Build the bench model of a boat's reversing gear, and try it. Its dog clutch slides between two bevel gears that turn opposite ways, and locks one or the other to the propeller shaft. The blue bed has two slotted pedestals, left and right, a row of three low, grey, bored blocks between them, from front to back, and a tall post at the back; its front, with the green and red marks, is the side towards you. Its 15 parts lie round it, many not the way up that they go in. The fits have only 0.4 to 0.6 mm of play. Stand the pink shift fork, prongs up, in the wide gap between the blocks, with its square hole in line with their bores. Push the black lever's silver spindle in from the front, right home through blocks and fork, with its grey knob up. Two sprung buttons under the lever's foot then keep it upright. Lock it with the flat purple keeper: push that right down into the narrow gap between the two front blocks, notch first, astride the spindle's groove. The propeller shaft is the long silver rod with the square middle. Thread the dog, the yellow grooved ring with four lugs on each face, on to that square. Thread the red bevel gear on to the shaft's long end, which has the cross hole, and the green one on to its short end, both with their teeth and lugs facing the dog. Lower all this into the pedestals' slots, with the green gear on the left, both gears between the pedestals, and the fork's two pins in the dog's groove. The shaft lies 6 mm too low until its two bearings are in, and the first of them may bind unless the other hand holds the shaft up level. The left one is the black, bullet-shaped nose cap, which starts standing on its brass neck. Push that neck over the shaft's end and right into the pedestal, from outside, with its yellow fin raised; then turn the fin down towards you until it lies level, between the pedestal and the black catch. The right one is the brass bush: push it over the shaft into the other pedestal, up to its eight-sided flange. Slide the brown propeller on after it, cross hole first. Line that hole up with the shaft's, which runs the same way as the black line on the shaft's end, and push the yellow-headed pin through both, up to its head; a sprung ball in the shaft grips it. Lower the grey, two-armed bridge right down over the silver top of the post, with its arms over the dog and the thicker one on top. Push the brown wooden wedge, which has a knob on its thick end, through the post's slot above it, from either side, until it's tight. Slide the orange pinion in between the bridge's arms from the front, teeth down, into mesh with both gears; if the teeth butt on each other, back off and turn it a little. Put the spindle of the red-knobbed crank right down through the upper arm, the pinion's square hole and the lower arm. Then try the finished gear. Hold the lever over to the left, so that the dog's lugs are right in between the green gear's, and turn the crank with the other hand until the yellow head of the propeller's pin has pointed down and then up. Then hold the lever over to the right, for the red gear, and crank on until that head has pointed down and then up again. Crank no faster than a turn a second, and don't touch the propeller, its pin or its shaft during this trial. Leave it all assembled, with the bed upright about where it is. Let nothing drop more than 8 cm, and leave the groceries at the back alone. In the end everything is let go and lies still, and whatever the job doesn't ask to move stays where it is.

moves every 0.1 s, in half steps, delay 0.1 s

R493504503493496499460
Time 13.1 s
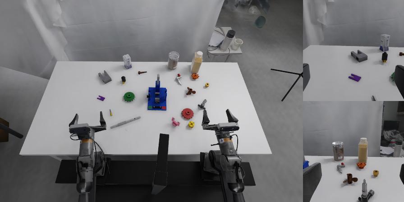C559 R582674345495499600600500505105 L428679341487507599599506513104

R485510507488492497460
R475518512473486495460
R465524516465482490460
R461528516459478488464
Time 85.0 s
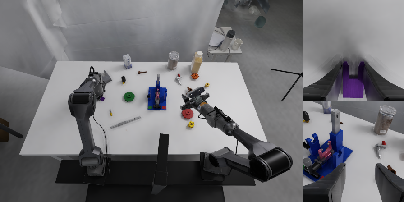C559 R548685375461544581586486549039 L418730396485599507542500591025

R433510484513472494500 L520446500505500496490
R425512480515470493500 L539436493507502492490
R434514480512474492500 L541444494506502493490
R441514477514474491500 L559450488509504491490
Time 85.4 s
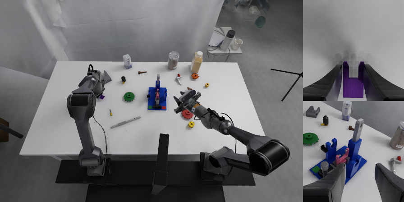C559 R538685373451539578578480559039 L420724396486599509542497591025

R443514476513476494500 L571454483512504488490
R438514471513474494500 L582450482517502485490
R437514468515472493500 L586448480518502483490
R440514466515472493500 L585450479520502482490
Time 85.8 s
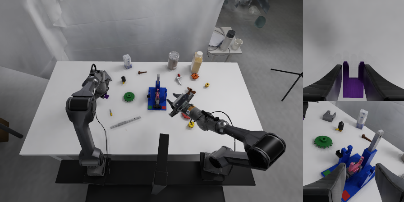C559 R527685369441533573568472568039 L432717392492598516543489589025

R439514464516472491500 L583452475520502482490
R459514473510480493500 L559464484514500487490
R460514470510480493500 L560464481514500487490
R455514465511478495500 L565460474515500484490
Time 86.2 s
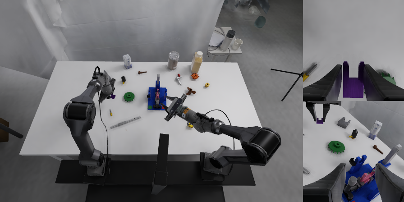C559 R520685365433530568559465573039 L442711388499597523543480588025

R448516458515474493500 L574456466518502481490
R462516465510480493500 L559462475515502484490
R464514464510480493500 L557464471514500483490
R459514459513478494500 L561462465515500480490
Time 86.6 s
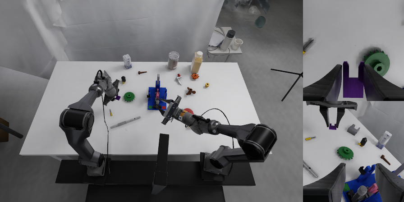C559 R513685360427527562549458576039 L451707383506595529542471586025

R454516453515474493500 L572458456516500477490
R465514463511478495500 L556466468514500483490
R466514460511478495500 L553468462513500481490
R463514453514476496500 L554466455514500478490
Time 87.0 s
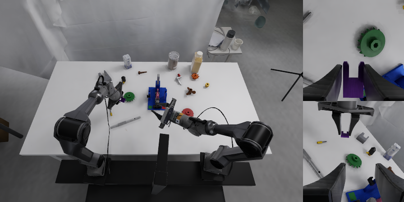C559 R507686355421524556541452578039 L459703377514593535539463584025

R457514445515474495500 L563462445515502475490
R469514457511480495500 L548468460513502481490
R471512456512480497500 L546470457512500479490
R470512450512478497500 L546470448512500474490
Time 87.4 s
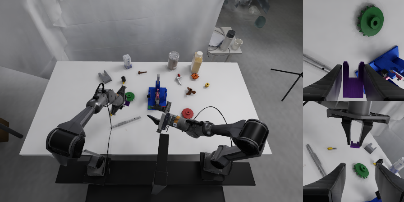C559 R501686349415521548531445578039 L467699368523589540535454581025

R464512442514474498500 L553468434513500470490
R475514454512480497500 L540474453510500478490
R481514465507484497500 L535476453509500476490
R488514468505488497500 L533478452509500476490
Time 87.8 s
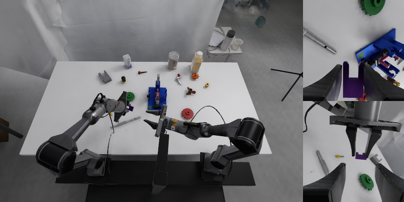C559 R496685342410517540522439576039 L473696358534583544528446579025

R488512470505488497500 L531478448509500476490
R490512474504490498500 L528480456508500479490
R493514479503492497500 L523480465506500480490
R494514483501492497500 L519484478504500485490
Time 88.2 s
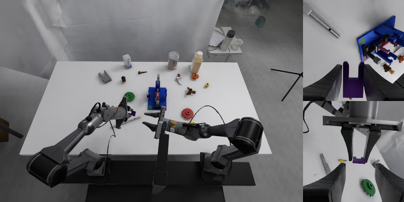C559 R495685340408516537519437575039 L477695351542578546523441578025

R498514486501494497500 L516486482505500487490
R499512487 L514486483506500489490
R500512491 L512486483506500489490
R500514491 L512486483504500489490
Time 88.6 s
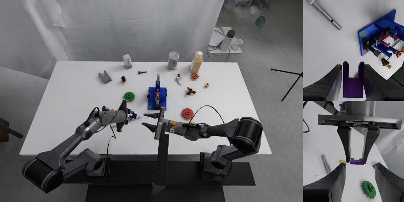C559 R494685339408516535518436575039 L478694347546575547520440577025

R500514491 L510486484504500489490
R499512494 L510488484503500488490
R500508496 L509488487504500489490
R498504496 L510488493505502491490
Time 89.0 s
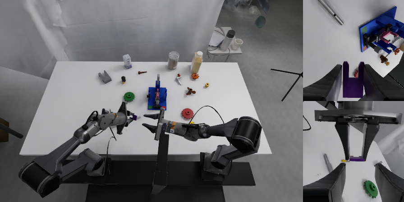C559 R494687338408517535516436575039 L479694344549573548517439577025

L508488498504502494490
L506488499505502496490
L504488500
L505488502
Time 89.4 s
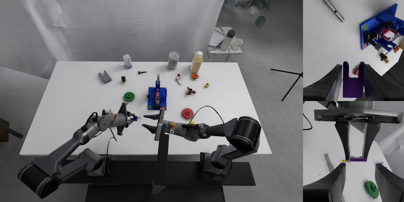C559 R494687338407517534516436575039 L479694343550572548516438577025

L505490502
L504494500
L503494501
L503496501
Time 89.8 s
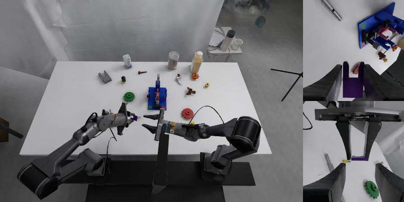C559 R494687338407517534516436575039 L480693344551571548516437576025

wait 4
R488496508498502501500
R474494516499504503500
R464498521
R460502523
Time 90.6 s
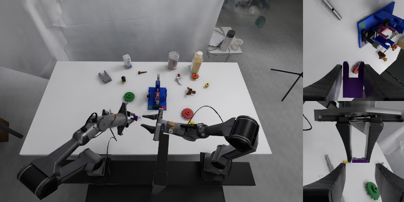C559 R491688339408517534516437576039 L480693343551571548516437576024

R466502518498504501500
R472498515
R475496514
R480500514
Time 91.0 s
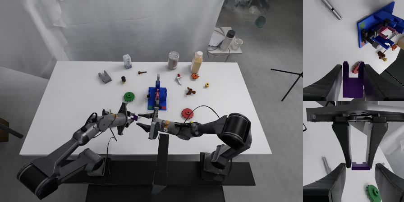C559 R486689340408517535517437576039 L480693344551571549516437576024

R484500512
R485500511
R484500509499502498500
R489498505499500498500
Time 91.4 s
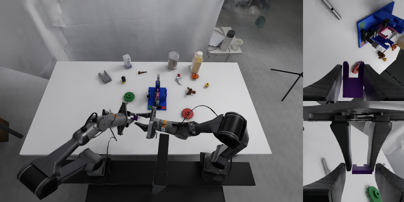C559 R484690341408518535517437576039 L480693344551571549516437576024

R495498498500498500500
hold
hold
hold
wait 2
